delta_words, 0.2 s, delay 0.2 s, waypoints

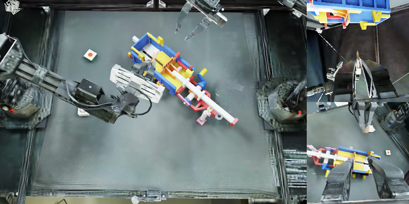R 86 704 478, -56 65 -52, -80 -28 53, 28. L -2 742 402, 39 43 81, -89 -4 45, 3. Camera 993, 0 93 35, 100 0 0

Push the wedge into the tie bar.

R left 15 up 35 near 40 tipaway 3 cw 1 tipright 4 close 1 L right 5 down 15 near 30 tipaway 3 cw 4 tipleft 2 close 3
